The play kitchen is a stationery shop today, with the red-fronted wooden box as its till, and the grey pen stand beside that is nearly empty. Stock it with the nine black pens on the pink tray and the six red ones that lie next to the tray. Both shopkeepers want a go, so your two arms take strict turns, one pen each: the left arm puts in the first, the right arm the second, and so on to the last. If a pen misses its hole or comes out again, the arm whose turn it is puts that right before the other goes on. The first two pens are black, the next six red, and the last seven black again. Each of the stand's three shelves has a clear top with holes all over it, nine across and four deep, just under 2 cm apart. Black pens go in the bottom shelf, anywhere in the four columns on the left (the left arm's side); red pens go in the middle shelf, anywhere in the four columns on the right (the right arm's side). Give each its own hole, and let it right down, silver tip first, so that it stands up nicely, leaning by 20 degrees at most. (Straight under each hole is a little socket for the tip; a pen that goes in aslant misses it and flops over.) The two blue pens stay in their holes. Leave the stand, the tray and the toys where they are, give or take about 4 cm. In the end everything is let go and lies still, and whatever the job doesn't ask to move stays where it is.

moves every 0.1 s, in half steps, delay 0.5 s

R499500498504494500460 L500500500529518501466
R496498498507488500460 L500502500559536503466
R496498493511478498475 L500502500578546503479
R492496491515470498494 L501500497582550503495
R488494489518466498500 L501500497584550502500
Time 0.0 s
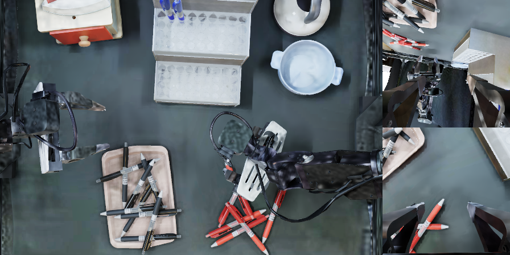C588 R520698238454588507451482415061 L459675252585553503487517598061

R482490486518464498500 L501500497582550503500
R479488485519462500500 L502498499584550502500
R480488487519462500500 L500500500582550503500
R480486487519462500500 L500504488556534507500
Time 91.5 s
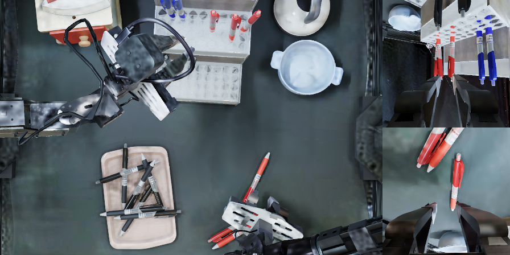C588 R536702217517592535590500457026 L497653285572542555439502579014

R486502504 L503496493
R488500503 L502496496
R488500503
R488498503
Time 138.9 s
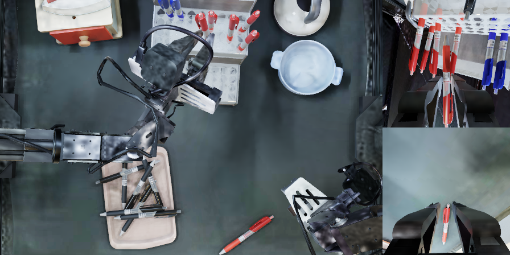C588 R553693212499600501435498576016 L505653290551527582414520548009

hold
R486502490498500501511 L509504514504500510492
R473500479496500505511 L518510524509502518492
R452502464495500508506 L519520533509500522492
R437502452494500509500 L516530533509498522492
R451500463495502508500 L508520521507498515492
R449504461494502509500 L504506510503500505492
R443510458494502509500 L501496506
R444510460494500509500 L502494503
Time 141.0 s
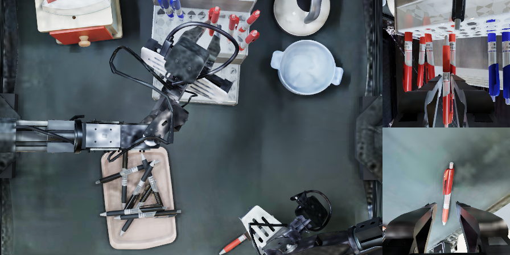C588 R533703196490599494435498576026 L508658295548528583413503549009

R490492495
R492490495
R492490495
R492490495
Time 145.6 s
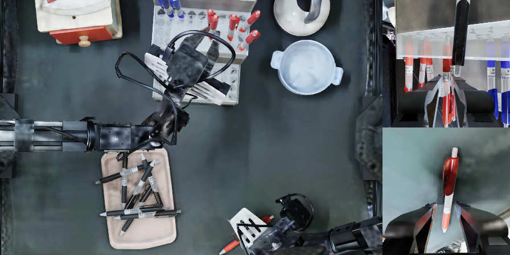C588 R528713192487599492436498577026 L508668295548528583413504549009

hold
hold
hold
R499500503500502500474 L502500499500500500514
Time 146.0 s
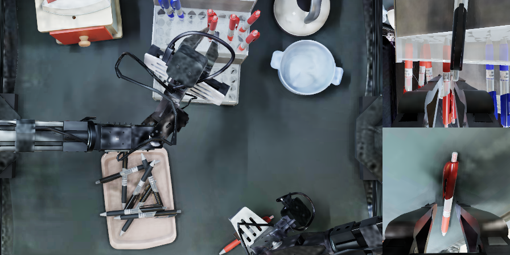C588 R529714193488599493435498576026 L508669295547528583413503549009

R501500502500502500474 L501500497500500500507
R498498501501500502487
R497498499501500502492
R500500500500500500492
R500500500500500500492
hold
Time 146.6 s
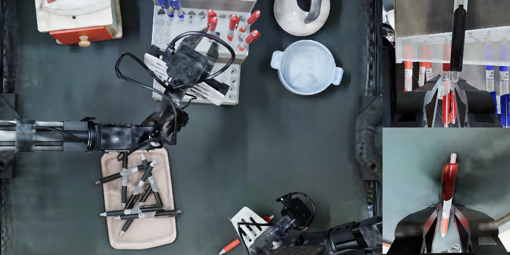C588 R529714193488599492435498576011 L508669295547528583413503549014

L494498487
L486500474
R499486498 L474498448496506505500
R499472498 L468496426491514513500
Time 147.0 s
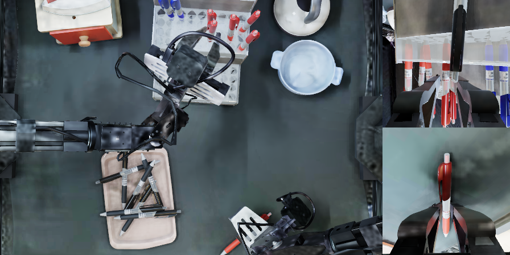C588 R529714193488599493435498576009 L508669295547528583413503548016

R499454503503498501492 L464492416490518514500
R494440501506496501492 L463498415489518516500
R490432499507496500492 L461504418489518516500
R492448495506496501492 L474500443492512510500
R493440500510492501492 L474504443492510510500
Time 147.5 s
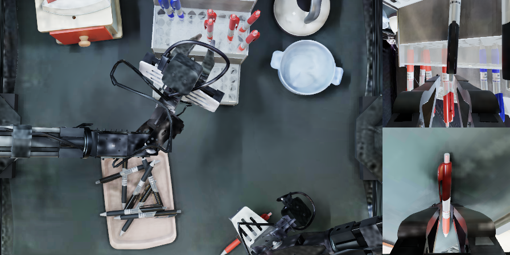C588 R530713193489599493435498576009 L504670289547532582413500550016

R492426505515490498492 L470508436493512511500
R489410509519488497492 L464508424491514513500
R492434505513490499492 L473506442494512509500
R491434508513488499492 L473508442494510509500
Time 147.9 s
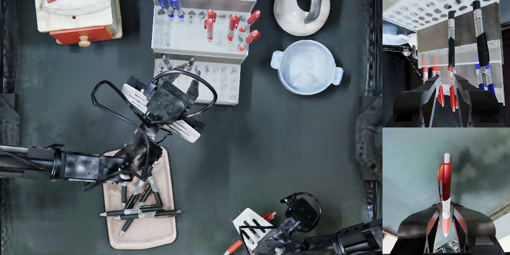C588 R530706195491600498434496575009 L499671277551540576418496557016

R491428515518486498492 L468510438495510510500
R491420522521486496492 L462514425493512511500
R492438514513488499492 L473510439495512508500
R493442519513490499492 L472512444495510508500
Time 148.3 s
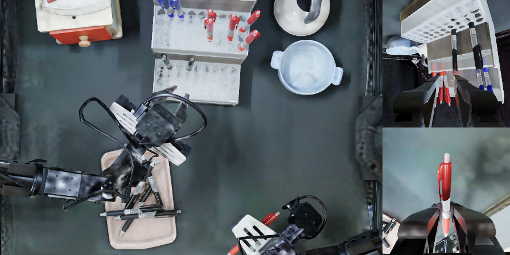C588 R530695198494599508430490571009 L493672265553548570423493564016

R492438524518488498492 L469512439495510510500
R490430532521486496492 L463514426493512511500
R489446521513490499492 L473512442494510509500
R490448525514490500492 L472512444494510509500
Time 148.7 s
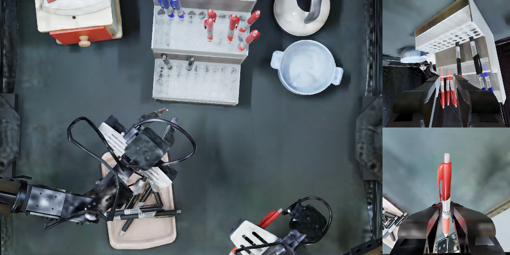C588 R529687201497598518425486565009 L488674256554553566426491567016

R489446535518488498492 L467514440495510510500
R489438542521486496492 L463518426494512513500
R489450531514492500492 L473514442496512509500
R487454536514494500492 L473512446495510508500
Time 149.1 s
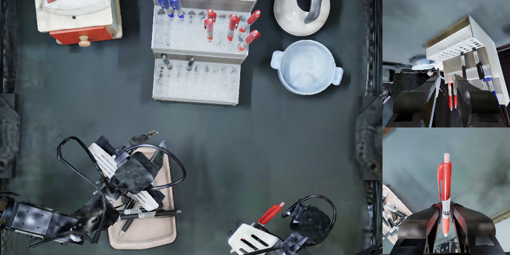C588 R529678206499595530420481557009 L483677244555558560432490572016

R485452545518490498492 L469516439495510510500
R486446553521488496492 L464516424493512511500
R489458540516492499492 L473512442495510508500
R488458541514492500492 L476512439495510508500
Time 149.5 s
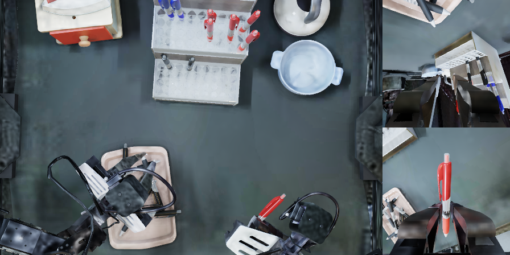C588 R528672211500592539416479549009 L478679236554563556435488575016

R487456546518490498492 L475514433494510509500
R486452556522490498492 L469518420493512511500
R488462541514494500492 L478514438494510509500
R489464542514492500492 L477514441494510509500
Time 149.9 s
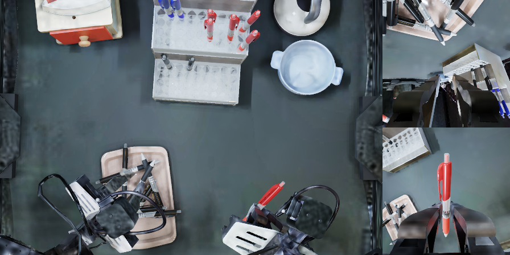C588 R527665219500586550412477541009 L472682225553568550441487580016

R488464548519490500492 L475518433493510511500
R488460560522488498492 L466520420494512513500
R494472546516492499492 L475516438495510508500
R492472552519492497492 L475514438494512509500
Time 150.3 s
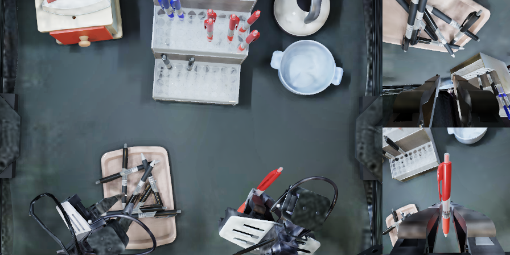C588 R526661226500581559409476533009 L467684216552572546445487583016

R490472563526488496492 L474514432493512511500
R492474562525488494492 L475514433493512511500
R490472570527486495492 L473514434494512509500
R488470578532484494492 L476512439494510509500
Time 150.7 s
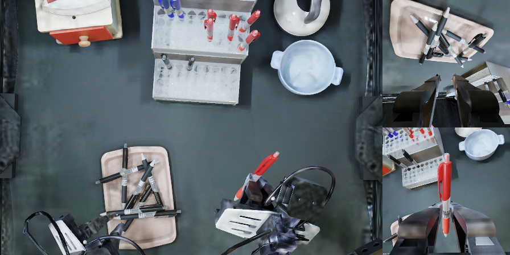C588 R524657234497574568406475523009 L461687204549577540451486586016

R490476559524490497492 L485508457495508508500
R491480560526490496492 L492504476498504504500
R489478569531484493492 L500502488
R486478575537480491492 L501502490
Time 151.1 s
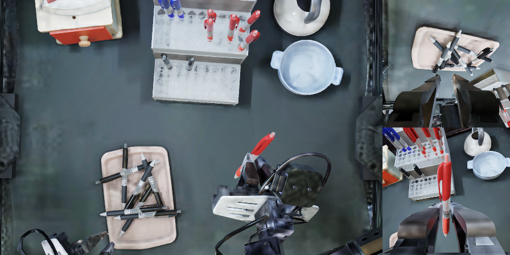C588 R523654243495564577403477512009 L457689195546582534457487589016

R487480574538482493492 L501502490
R491484553526488496492 L501500490
R491486541523488495492 L499500491
R491486539523486495492 L500500496
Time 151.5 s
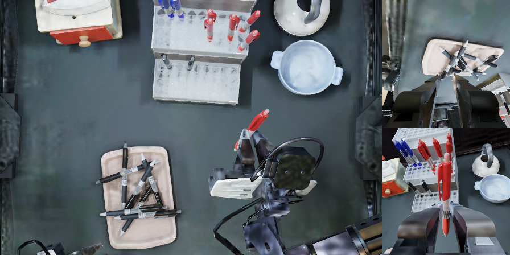C588 R521651254490551586402481500009 L455690191544584532459487590016

R493490538523488495492
R495488529518492498492
R495490527517492497492
R493488523515492498492
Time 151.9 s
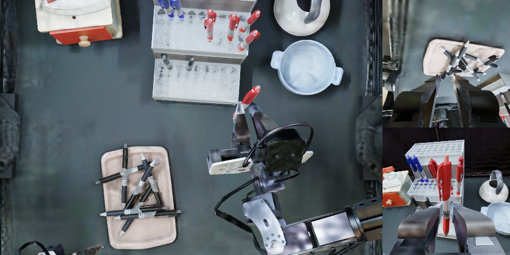C588 R519650264484536592402487488009 L455690190545584532460487591016

R493488523516492499492
R495488522518492498492
R494490520518492498492
R494490520518492498492
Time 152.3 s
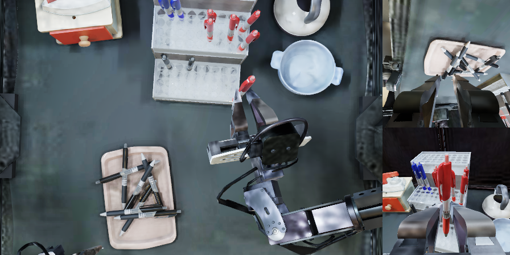C588 R518650268479527594402492481009 L455690190545584532460487591016

R497492514513494499492
R498492508507498500492
R499492506
R499494506
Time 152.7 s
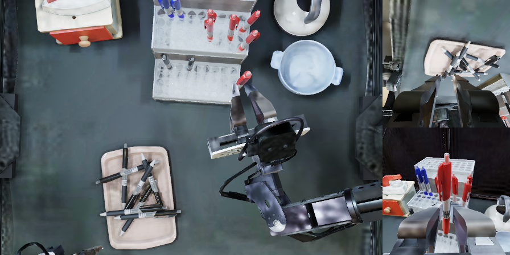C588 R517650271475519595403497475009 L455690190545584532460487591016

R499492506
R498492504
R499494503
R498496501
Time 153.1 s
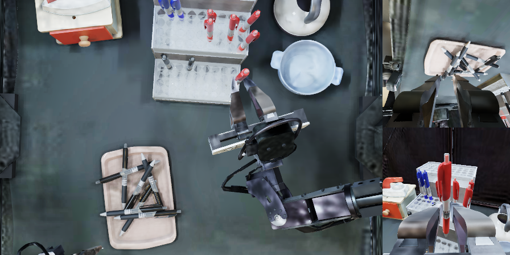C588 R517650273472514595404500472009 L455690190545584532460487591016

hold
R499496503
hold
hold
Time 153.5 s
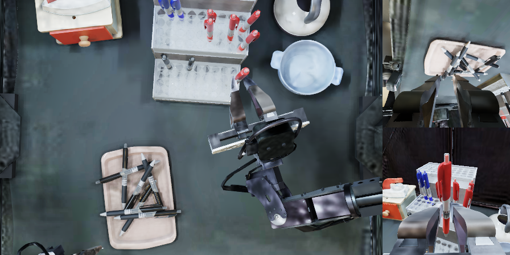C588 R517649273472513595404500472009 L455690190545584532460487591016

hold
R492500521 L513502506497502507511
R488502545 L522500509493506511511
R483510567499500498492 L541500519490504518507
R481518576 L553500528487502520500
R483522567 L550496527487502517500
R487530551 L558502528487504520500
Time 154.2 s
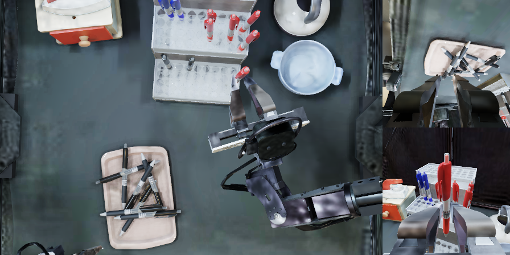C588 R517649274473513595404499472009 L455690190544584531461487591018

R488540538500496496492 L566506530485506526500
R493536526500496496492 L558508528486502523500
R497526514 L561510533486500523500
R501516506 L566514530484506527500
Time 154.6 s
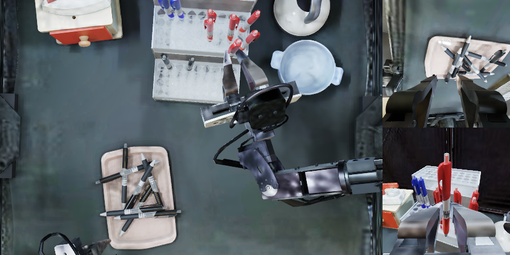C588 R514650285473513595404499473009 L460690192536590525468487594026

R502512499 L555512524488504522500
R503512498 L555514531486500523500
R504512500 L549518526487504525500
R504512500 L548516520486504523500
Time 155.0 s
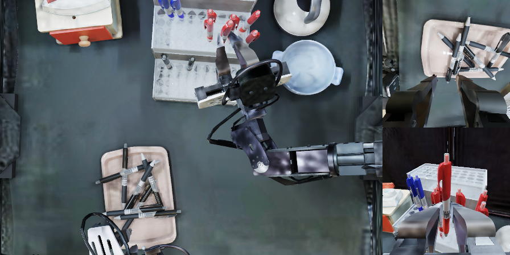C588 R512654292472514595404498472009 L470691197523596517474489596026

R503506501 L543516523487500520500
R502506499 L535516518489500516500
R502504499 L526512512490502514500
L522508509493502511500
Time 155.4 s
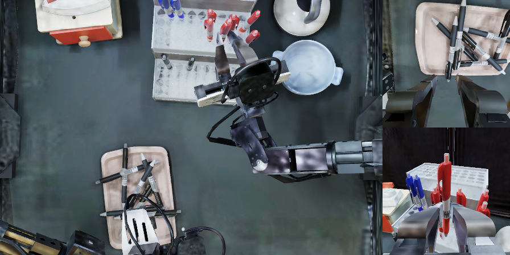C588 R512655292472514595404499472009 L479694201508599510482492598026

L517506508494500509500
L514504508494498506500
L513506506494498506500
L514508508494500506500
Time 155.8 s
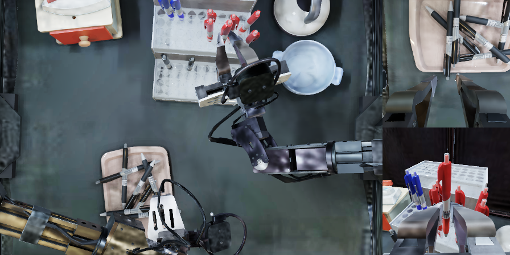C588 R512656292472514595404500472009 L486698204495600503486496599026

L514508510494500506500
L511504507493498504500
L510498505
L508496505
